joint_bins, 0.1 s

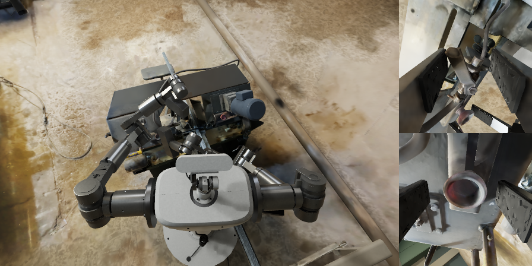R joints 143 -115 -141 -76 12 73 126, 444 241 712, 58 56 -59, -57 -23 -79, 64. L joints -150 -102 146 -72 -45 117 -20, 545 131 760, -1 7 -100, -71 -71 -4, 40. Camera -172 23 1875, 48 -2 -88, -4 -100 0

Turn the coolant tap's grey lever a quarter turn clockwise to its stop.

131 129 125 128 131 128 131 170 128 128 129 127 128 128 133 103
